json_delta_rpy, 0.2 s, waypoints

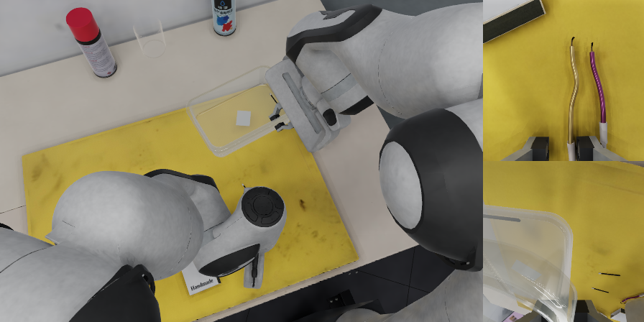R 483 -239 151, 7 67 -74, -96 -17 -24, 12. L 271 -107 31, -1 3 -100, 91 -41 -2, 21. Camera 118 -21 918, 37 -13 -92, -34 -94 0

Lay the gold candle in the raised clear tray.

{"right": {"position": {"x": -0.2, "y": 0.2, "z": 0.2}, "rotation": {"roll": 0.1, "pitch": 0.0, "yaw": 0.0}, "grip": 0.00}, "left": {"position": {"x": 0.8, "y": -2.7, "z": -5.1}, "rotation": {"roll": -1.4, "pitch": -0.5, "yaw": 0.9}, "grip": 0.28}}
